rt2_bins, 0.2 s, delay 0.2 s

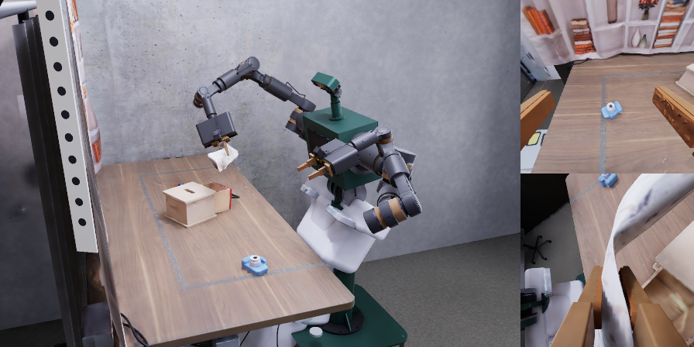R 479 -38 253, -12 65 -75, 87 -29 -39, 10. L 355 431 320, 93 -1 -37, -2 -100 -1, 72. Camera 963 1674 817, -32 -88 -34, -94 34 0

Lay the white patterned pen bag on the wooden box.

0 132 130 129 128 128 128 255 128 128 128 128 128 128 0
